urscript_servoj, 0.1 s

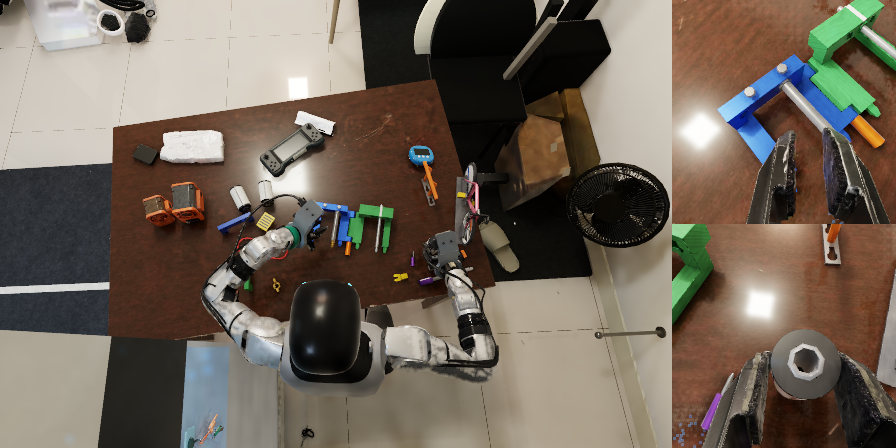R joints 7 -59 2 -9 52 18 8, 277 -277 49, 80 17 -58, 21 -98 0, 40. L joints -49 56 -35 -18 -65 53 -4, 314 44 99, 46 -62 -63, -80 -60 0, 20. Camera 1 -12 1078, 31 2 -95, 1 -100 -1
servoj([0.1255, -1.0379, 0.0333, -0.1552, 0.9102, 0.3056, 0.1409]) # right
rq_move(126) # right
servoj([-0.8588, 0.9805, -0.6072, -0.3063, -1.1304, 0.9190, -0.0705]) # left
rq_move(190) # left

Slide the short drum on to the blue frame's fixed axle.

servoj([0.1286, -1.0400, 0.0264, -0.1671, 0.9163, 0.3137, 0.1342]) # right
rq_move(255) # right
rq_move(178) # left
